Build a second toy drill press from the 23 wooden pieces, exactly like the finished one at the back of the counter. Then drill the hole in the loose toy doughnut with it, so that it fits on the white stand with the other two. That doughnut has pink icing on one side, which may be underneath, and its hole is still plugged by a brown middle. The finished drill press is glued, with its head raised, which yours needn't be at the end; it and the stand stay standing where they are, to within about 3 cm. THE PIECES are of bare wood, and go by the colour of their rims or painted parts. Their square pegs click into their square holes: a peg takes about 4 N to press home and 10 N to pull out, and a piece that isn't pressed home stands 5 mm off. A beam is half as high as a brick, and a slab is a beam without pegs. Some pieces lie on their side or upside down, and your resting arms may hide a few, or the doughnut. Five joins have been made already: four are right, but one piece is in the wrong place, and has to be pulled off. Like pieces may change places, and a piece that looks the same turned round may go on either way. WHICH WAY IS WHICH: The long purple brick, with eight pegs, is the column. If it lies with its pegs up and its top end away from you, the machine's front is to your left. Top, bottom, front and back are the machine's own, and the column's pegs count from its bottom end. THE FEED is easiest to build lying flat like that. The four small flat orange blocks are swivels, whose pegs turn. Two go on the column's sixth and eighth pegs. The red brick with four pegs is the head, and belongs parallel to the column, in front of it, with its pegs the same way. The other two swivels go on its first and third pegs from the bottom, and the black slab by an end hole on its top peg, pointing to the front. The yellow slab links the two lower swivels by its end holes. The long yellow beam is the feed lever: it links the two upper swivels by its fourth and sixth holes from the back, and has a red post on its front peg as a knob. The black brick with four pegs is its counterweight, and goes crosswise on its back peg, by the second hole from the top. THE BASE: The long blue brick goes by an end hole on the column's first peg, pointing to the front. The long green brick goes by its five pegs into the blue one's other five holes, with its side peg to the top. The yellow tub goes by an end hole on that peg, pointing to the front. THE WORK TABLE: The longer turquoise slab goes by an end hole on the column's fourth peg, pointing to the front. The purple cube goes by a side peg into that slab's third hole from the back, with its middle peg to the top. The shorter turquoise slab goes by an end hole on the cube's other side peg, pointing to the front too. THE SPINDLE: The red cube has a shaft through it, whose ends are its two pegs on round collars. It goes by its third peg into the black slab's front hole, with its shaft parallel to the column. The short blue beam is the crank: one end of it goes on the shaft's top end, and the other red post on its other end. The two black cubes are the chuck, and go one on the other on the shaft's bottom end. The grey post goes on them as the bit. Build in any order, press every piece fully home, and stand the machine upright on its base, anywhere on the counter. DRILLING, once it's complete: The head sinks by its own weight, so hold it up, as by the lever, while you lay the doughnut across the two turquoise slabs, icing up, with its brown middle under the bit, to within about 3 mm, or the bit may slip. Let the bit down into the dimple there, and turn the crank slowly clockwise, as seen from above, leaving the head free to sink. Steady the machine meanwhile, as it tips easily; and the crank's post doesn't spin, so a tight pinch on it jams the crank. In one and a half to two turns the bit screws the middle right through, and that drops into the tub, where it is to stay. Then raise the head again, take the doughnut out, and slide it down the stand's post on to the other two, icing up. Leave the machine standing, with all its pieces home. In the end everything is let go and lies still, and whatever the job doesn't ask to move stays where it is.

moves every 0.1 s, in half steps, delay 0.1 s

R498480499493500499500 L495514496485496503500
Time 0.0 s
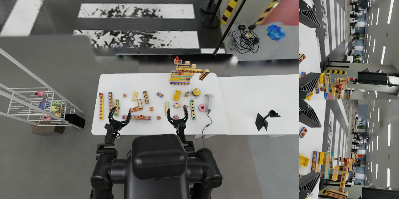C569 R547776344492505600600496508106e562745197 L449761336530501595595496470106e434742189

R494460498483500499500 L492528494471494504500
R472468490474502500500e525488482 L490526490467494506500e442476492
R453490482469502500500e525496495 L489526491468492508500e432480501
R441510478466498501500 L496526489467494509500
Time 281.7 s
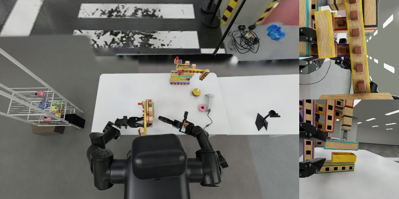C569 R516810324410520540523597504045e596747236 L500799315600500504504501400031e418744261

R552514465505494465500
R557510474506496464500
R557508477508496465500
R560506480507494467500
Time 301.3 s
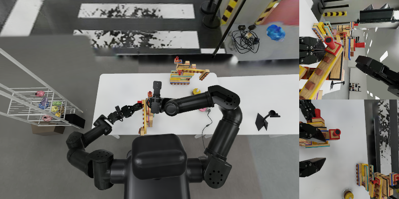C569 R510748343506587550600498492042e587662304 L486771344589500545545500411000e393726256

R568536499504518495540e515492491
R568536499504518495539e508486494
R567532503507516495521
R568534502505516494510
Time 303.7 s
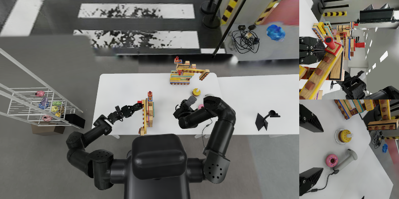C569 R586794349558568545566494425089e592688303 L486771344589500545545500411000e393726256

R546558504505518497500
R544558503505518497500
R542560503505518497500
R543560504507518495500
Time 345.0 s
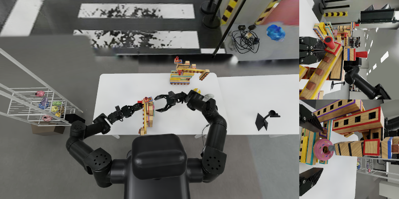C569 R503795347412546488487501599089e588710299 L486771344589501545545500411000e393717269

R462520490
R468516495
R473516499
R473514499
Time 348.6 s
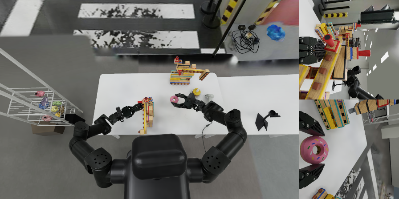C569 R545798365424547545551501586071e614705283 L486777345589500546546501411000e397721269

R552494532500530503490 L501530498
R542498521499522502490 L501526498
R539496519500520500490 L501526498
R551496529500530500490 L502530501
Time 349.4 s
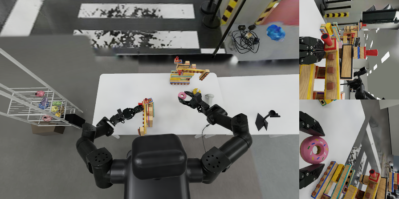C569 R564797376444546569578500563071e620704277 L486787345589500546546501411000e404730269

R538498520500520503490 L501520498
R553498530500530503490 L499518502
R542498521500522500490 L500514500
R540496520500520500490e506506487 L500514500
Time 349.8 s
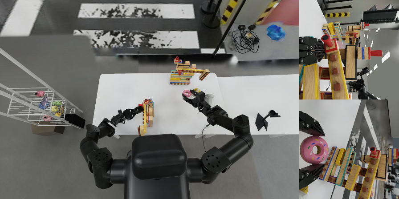C569 R574797381457546578588501548071e621704275 L486792344589500546546501411000e409734268

R554496529500530500490e504510488 L499514502
R542498521500522500490 L500510500
R536498519500520500490 L501506498500502500500
R556498530500530500490 L500504500
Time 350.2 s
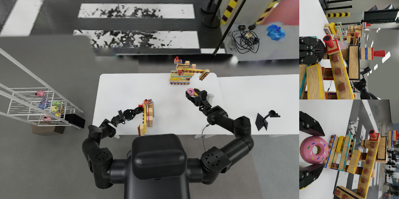C569 R584797385471547584595500532071e621705274 L486794344589500546546501411000e411736268

R536498522502522501490
R536500522502520501490
R557502528500530500490
R541498523500522500490
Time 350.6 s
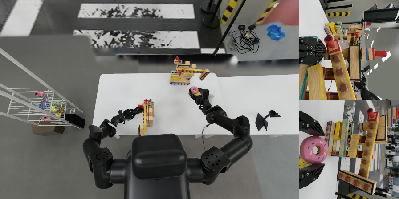C569 R594797390488546588599500514071e620706275 L486795345589500545545501411000e412737268

R532502521500518500490
R541506523500522500490
R541504523500522500490
R521502512502512501490
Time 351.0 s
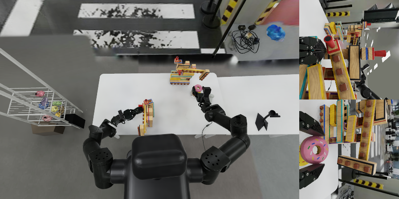C569 R602798394502547588600500498071e618708277 L486795345589500545545501411000e412737268

R514508509502510501490
R516518508500512500490
R512516510500510500490
R512512507500508500490
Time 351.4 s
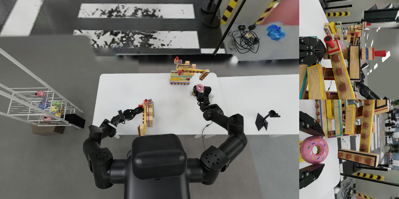C569 R606800396509547588599501489071e616711278 L486795345589500545545501411000e412737268

R509506505500506500490
R503508503e494516495
R500510503e493518497
R503516500
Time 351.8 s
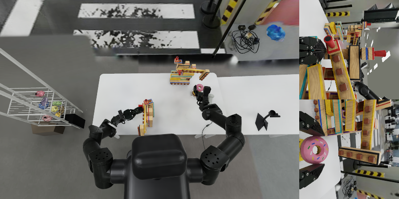C569 R607802397512547588599500486071e614713279 L486795345589500545545501411000e412737268

R500516500
R499508502
hold
hold
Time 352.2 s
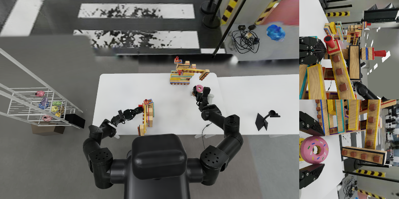C569 R607804397512547587599500486071e612715279 L486795345589500545545501411000e412737268

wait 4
R500504500501500498490
R499508502
R500512500
R500510500
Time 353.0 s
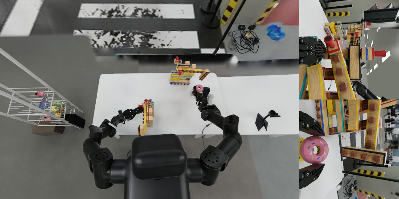C569 R607805397512546588599500486071e611716279 L486795345589500545545501411000e412737268

R501510498
R500514500
R500514500
R501514498
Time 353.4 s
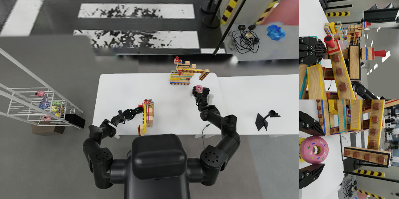C569 R607807397512546588599500486071e610718280 L486795345589500545545501411000e412737268

R503514500
R501514498
R500514500
R500514500
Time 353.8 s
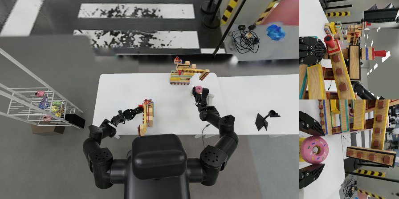C569 R607810397512546588599500486071e608720280 L486795345589500545545501411000e412737268

R501512498
R503514500
R502514501
R500514500
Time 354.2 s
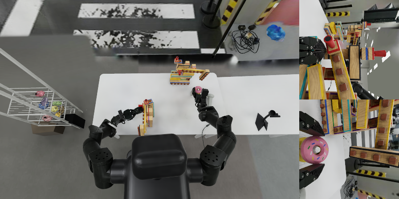C569 R607813398512546588599500486071e605722280 L486795345589500545545501411000e412737268

R501514498
R501514498
R501514498
R501510498
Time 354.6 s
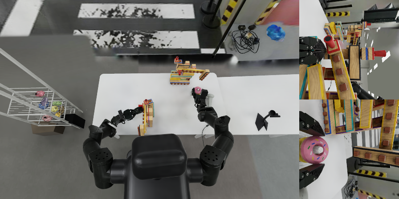C569 R607816397512546588599500486071e603724280 L486795345589500545545501411000e412737268

R503506500
hold
hold
hold
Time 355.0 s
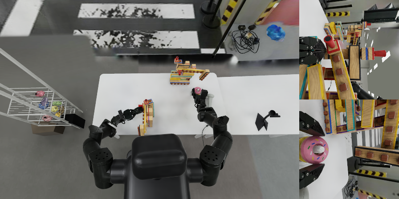C569 R607817398513546588599500486071e602725280 L486795345589500545545501411000e412737268

hold
R500500500501500498514
R500500500501500498513
R498500499498500499511
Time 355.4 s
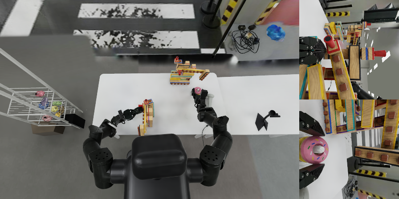C569 R607817398513546588599500486075e601725280 L486795345589500545545501411000e412737268

R500502500498500499505
hold
hold
hold
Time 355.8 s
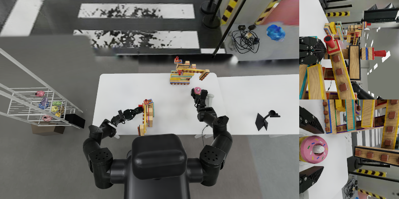C569 R608817398513546588599499486083e602725280 L486795345589500545545501411000e412736268

hold
R498484490 L481496492
R496468479 L460492486
R497456472 L435478494499498502540
R492454465 L426462502499498502540
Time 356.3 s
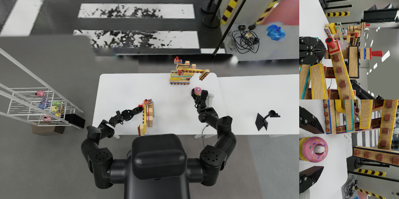C569 R607813395513546588599499486083e607721279 L481793343589500545545501411003e409735267

R489456460 L438462506500500500540
R492460460 L458474504500500500525
R492468465 L472484503500500500513
R495480481 L482490503500500500506
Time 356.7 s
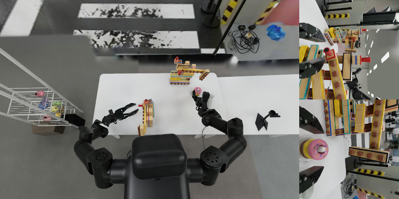C569 R606805387513546588599499486083e617714274 L470787343589500546546501411046e401729265

R495484483 L485494503
R497484482 L483494502
R500486482 L480496502
R499486486 L486498501
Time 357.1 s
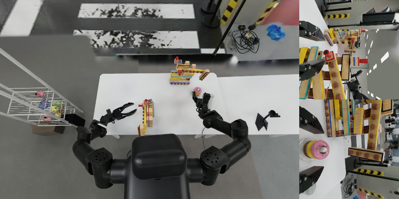C569 R605801383513546588599499486083e621710271 L467786343589500546546500411049e399728264

R499490492 L490500502
R499492492 L493500502
R499492489 L496502499
R500492487 L497502500
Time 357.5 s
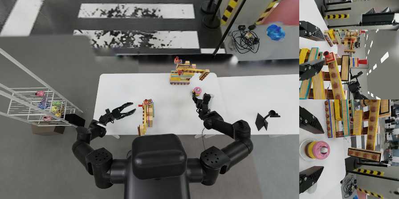C569 R605800381513546588599499486083e622709270 L465785344589500546546501411049e399728264

R500492487
R501494493
hold
hold
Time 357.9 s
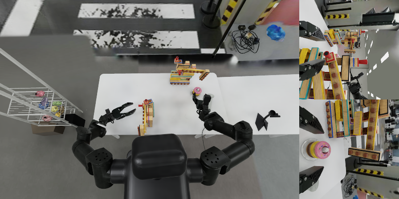C569 R604798379513546588599499486083e624708269 L465786344589500546546501411049e399728264

hold
hold
hold
hold
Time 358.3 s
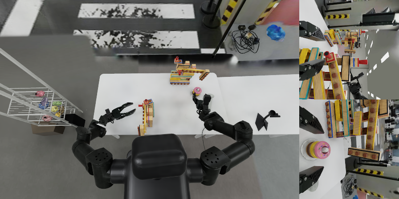C569 R604798379513546588599499486083e624708269 L465786344589500546546500411049e399728264

hold
hold
hold
hold
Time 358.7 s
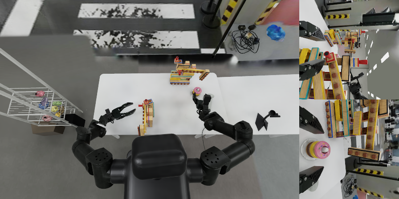C569 R605798379513546588599499486083e624708269 L465786344589500546546500411049e399728264

hold
hold
hold
hold
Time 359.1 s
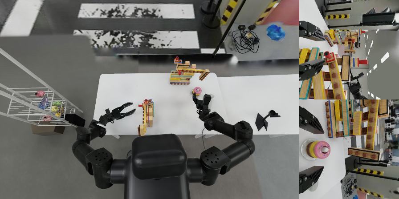C569 R605798379513546588599499486083e624708269 L465786344589500546546500411049e399728264

done
